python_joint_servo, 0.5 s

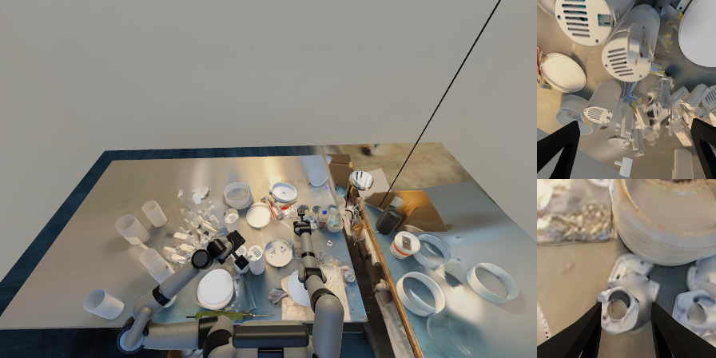R joints -30 -8 10 -51 -9 43 -7, 659 -191 13, 61 2 -79, 5 -100 1, 38. L joints 46 107 103 -141 24 2 -88, 364 175 317, 35 1 -94, -65 73 -23, 89. Camera -85 -7 1234, 69 1 -72, -1 -100 -2
right.servo_j([-0.516, -0.143, 0.178, -0.892, -0.157, 0.748, -0.125])
right.gripper.move(0.038)
left.servo_j([0.796, 1.863, 1.798, -2.469, 0.423, 0.036, -1.541])
left.gripper.move(0.089)

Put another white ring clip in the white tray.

right.servo_j([-0.580, -0.172, 0.252, -0.744, -0.221, 0.661, -0.157])
